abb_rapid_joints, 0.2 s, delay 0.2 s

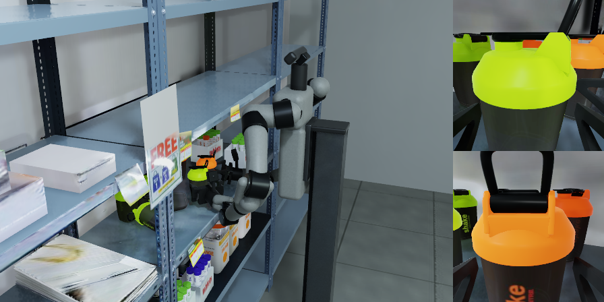R joints 39 32 -20 -121 -1 -29 2, 363 -54 71, 91 39 18, 39 -92 0, 89. L joints 10 58 -45 -107 17 -49 7, 344 87 68, 77 -62 16, -63 -78 1, 88. Camera -406 1679 850, 35 -87 -34, -93 -37 0
T_ROB_R: MoveAbsJ [38.8,32.2,-19.6,-121.4,-1.2,-28.5,2.2], vmax, fine, tool0;
T_ROB_R: g_MoveTo 88.6;
T_ROB_L: MoveAbsJ [10.0,58.1,-45.4,-106.8,16.7,-49.1,7.3], vmax, fine, tool0;
T_ROB_L: g_MoveTo 87.8;

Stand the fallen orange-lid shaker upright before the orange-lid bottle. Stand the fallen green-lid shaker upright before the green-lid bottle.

T_ROB_R: MoveAbsJ [48.3,41.7,-14.9,-130.0,0.3,-33.5,4.1], vmax, fine, tool0;
T_ROB_R: g_MoveTo 89.9;
T_ROB_L: MoveAbsJ [15.5,69.8,-43.9,-112.3,14.9,-56.5,11.5], vmax, fine, tool0;
T_ROB_L: g_MoveTo 89.6;
